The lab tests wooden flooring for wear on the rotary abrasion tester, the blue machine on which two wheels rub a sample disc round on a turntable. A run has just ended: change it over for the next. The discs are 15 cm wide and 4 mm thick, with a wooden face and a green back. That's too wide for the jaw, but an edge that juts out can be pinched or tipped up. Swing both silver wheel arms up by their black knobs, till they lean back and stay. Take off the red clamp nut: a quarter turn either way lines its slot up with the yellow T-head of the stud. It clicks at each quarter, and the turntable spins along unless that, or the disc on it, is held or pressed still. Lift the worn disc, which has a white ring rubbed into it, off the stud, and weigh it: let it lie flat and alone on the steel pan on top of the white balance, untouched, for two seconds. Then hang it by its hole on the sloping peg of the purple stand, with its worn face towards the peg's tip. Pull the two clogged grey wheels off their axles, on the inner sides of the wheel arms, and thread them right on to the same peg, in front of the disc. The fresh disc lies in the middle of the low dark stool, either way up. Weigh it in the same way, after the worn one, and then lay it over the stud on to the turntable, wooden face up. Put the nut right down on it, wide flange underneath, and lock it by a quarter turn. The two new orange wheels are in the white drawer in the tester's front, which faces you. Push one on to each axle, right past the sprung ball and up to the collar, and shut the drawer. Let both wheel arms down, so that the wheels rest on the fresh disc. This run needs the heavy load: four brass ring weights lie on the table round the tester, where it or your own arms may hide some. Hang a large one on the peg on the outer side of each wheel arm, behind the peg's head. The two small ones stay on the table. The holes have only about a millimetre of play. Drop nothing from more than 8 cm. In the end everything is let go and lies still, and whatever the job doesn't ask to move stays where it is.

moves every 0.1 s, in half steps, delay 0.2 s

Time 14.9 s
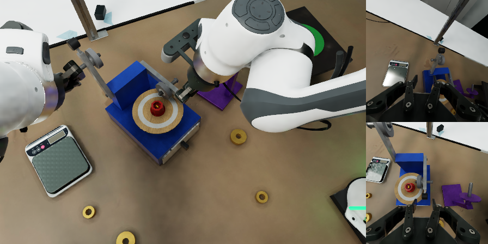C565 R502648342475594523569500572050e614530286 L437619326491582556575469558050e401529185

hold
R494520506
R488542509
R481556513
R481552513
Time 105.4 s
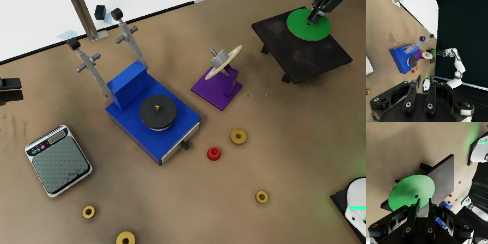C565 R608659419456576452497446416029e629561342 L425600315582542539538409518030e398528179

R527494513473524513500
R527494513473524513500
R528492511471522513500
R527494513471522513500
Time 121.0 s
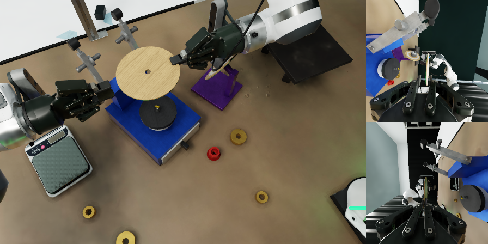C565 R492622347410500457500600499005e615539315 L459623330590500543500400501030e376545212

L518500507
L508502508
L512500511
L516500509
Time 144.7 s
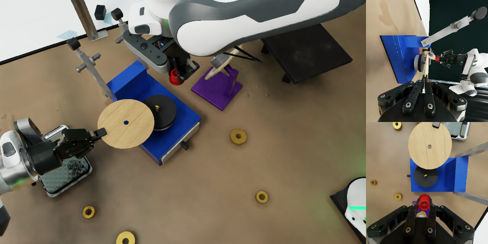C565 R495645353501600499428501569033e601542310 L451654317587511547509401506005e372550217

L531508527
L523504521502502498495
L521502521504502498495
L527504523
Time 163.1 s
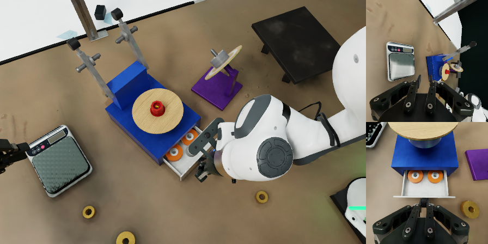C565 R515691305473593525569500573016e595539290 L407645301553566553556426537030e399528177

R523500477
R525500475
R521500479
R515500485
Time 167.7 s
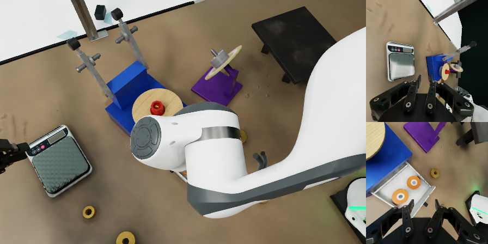C565 R521676302543589515590457495066e588542284 L407645301553566553556426537030e399528177

R485498515524528497500
R485498517526528499500
R485500519528526499500
R485500517530522501500
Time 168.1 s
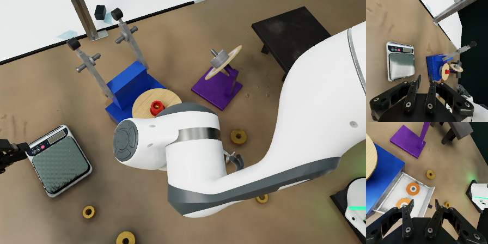C565 R519675305549585519585458468066e583546284 L407645301553566553556426537030e399528177

R483498517532520501500
R485498517532518503500
R487500517532516505500
R491502512520508505500
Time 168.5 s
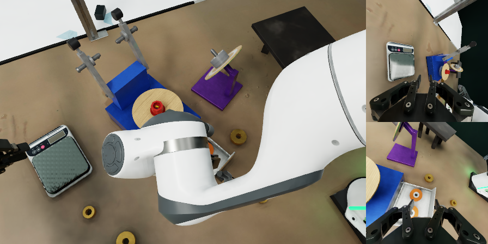C565 R516675308552581528578469446066e579549282 L407645301553566553556426537030e399528177

R494500510522504505500
R491498516530508507500
R494500510522504505500
R492502508522504505500
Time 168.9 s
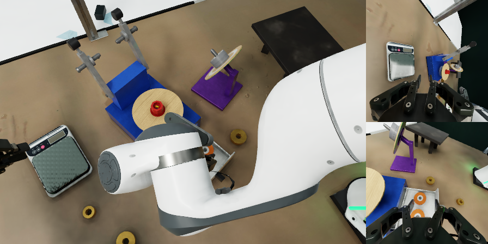C565 R514674311551577539575483436066e577550279 L407645301553566553556426537030e399528177

R487498519530508509500
R491500512524504505500
R496502502510500500500
R498498508
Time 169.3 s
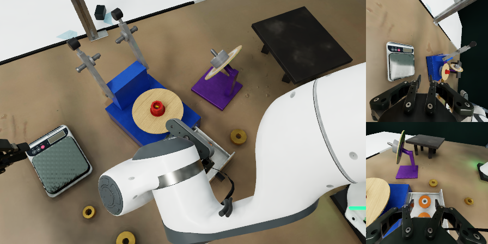C565 R513674312549572550573498431066e576551276 L407645301553566553556426537030e399528177

R498498508
hold
hold
hold
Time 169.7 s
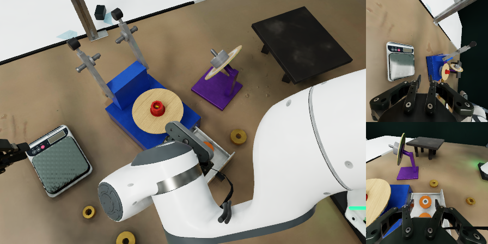C565 R513674313549571551573499431066e575552275 L407645301553566553556426537030e399528177

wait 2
R508530508
R515554517
R513554517
R509538512
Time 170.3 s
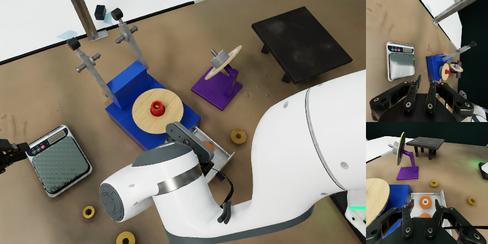C565 R514677314549570552573500431066e574553275 L407645301553566553556426537030e399528177

R506526506
R510534508
R507532512e491512488
R506520508e495506484
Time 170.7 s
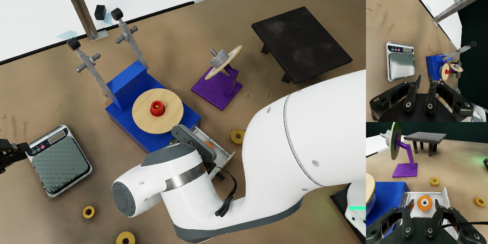C565 R516686316549570552573500431066e572556276 L407645301553566553556426537030e399528177

R504514502
R504514500
R504516506
R502510504
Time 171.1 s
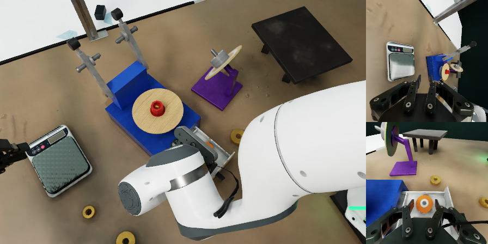C565 R517690317549570552573500431066e570558275 L407645301553566553556426537030e399528177

R502510502
R502510504
R502512504e497504482
R500506502500500502460e499502482
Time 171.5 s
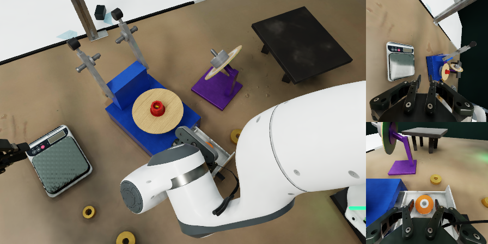C565 R518692318549570552573500431066e569559275 L407645301553566553556426537030e399528177

R500500498500500502460
R502498498500500500460
R502498502498500500460
R500498500498500500460
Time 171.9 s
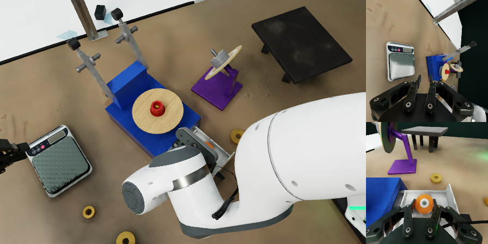C565 R518694318549570552573500431056e569559273 L407645301553566553556426537030e399528177

R500500498500500500460
hold
hold
hold
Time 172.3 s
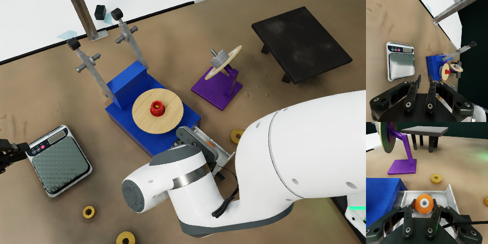C565 R518694318549571551573500431056e569559273 L407645301553566553556426537030e399528177

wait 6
R504460498
R506420496
R502400494496494496490
R500416496494490490490
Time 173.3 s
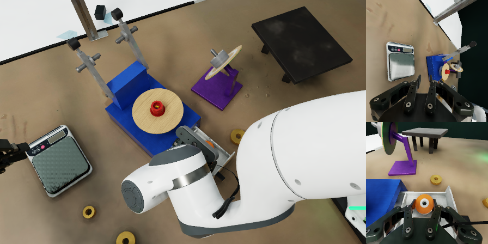C565 R518689318549570552573500431056e570558273 L407645301553566553556426537030e399528177

R490446502493482480490
R480454503491476474490
R474450503489474473490
R476450505489474473490
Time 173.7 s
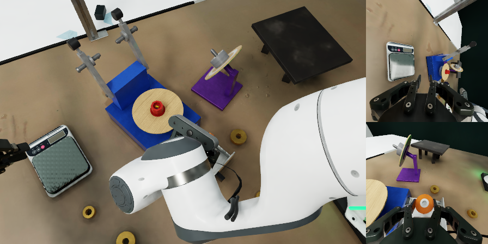C565 R517673318550567554579489440056e576551272 L407645301553566553556426537030e399528177

R476450505489476473490
R476450505489476473490
R474450505489474473490
R476450507491474474490
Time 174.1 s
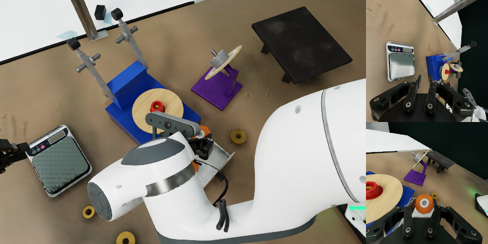C565 R511662319552561559585468458056e575552272 L407645301553566553556426537030e399528177

R476454509491474474490
R473458511489474473490
R471460515489474473490
R471462517489476473490
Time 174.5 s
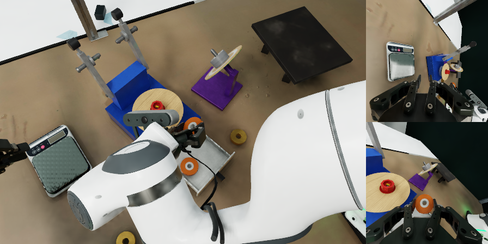C565 R506652321551556565583449478056e574553271 L407645301553566553556426537030e399528177

R469466521489476473490
R469470525489474473490
R467472527489474473490
R467474529491474474490
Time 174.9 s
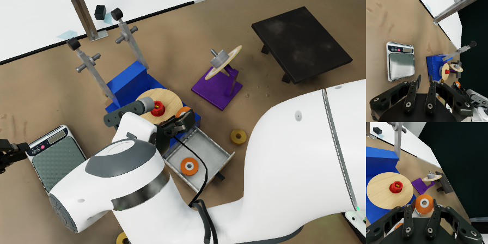C565 R500644324549551571573432498056e573555271 L407645301553566553556426537030e399528177

R464478532491474474490
R464480534489474473490
R462484536487474473490
R460484538489474473490
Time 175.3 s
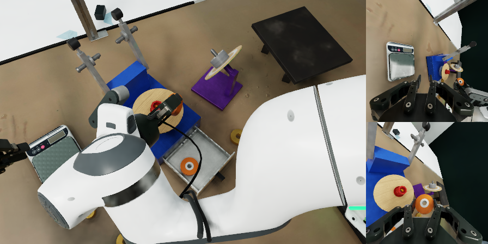C565 R492639331544547577557419517056e571557272 L407645301553566553556426537030e399528177

R460488538489474473490
R460488538489474473490
R460486540489474475490
R460486540489474475490
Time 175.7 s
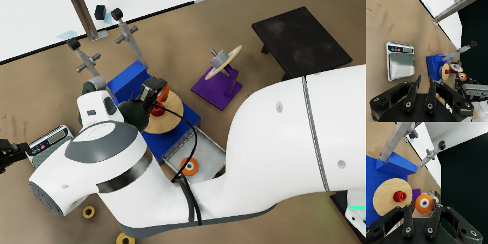C565 R484635338538545581534412533056e569560275 L407645301553566553556426537030e399528177

R460488540489474473490
R460486540489474473490
R460488540489474473490
R460486538489474473490
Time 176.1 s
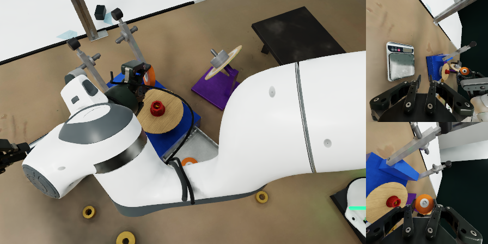C565 R476632347530544584509411544056e568561278 L407645301553566553556426537030e399528177

R460486538489474475490
R458488538489474475490
R460486540489474473490
R460488538489474473490
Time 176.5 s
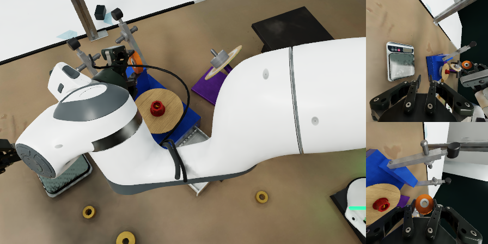C565 R468629355523546586482415550056e566564281 L407645301553566553556426537030e399528177

R475494523493484486490
R479494519494488490490
R479494519493484484490
R475492525493484486490
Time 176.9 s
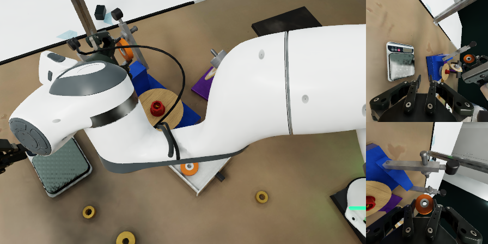C565 R462627362517548586462423550056e565566285 L407645301553566553556426537030e399528177

R485496517494492492490
R488506507
R490512504498498498490
R490512510
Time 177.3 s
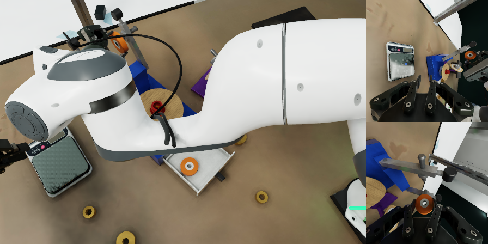C565 R458626365513550586451428549056e564568287 L407645301553566553556426537030e399528177

R491506512
R489506512498498498490
R490508510
R492508510
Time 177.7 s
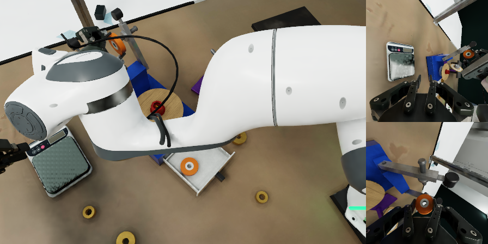C565 R456628367513550586450429549056e563571288 L407645301553566553556426537030e399528177

R496504504
hold
hold
hold
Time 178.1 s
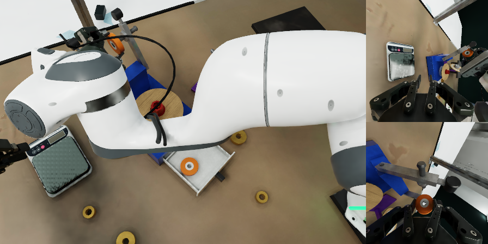C565 R455629368513550586449429549056e561574288 L407645301553566553556426537030e399528177

R498504504
R494508508
R491512512
R490514510
R492512510
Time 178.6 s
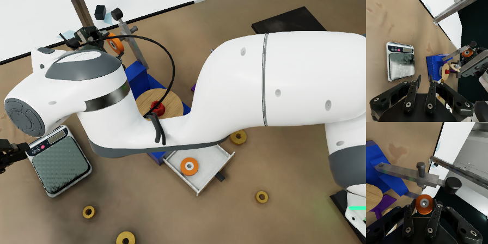C565 R454630369513550586449429549056e561575289 L407645301553566553556426537030e399528177

R492510510
R492510510
R490512510
R490512510
